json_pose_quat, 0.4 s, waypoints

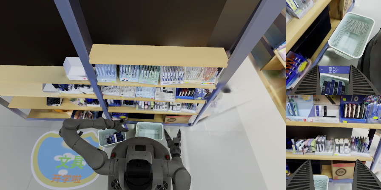R 338 -270 539, 93 -2 -37, -1 -100 4, 117. L 441 155 318, 27 -39 -88, -89 -45 -7, 84. Camera -109 -12 1783, 54 0 -84, 2 -100 1
{"right": {"position": [0.338, -0.270, 0.539], "rotation": [0.018, 0.827, 0.006, 0.562], "gripper": 0.117}, "left": {"position": [0.441, 0.155, 0.318], "rotation": [0.098, 0.821, -0.514, 0.227], "gripper": 0.084}}

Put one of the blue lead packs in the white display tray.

{"left": {"position": [0.471, 0.045, 0.426], "rotation": [0.090, 0.853, -0.408, 0.314], "gripper": 0.060}}
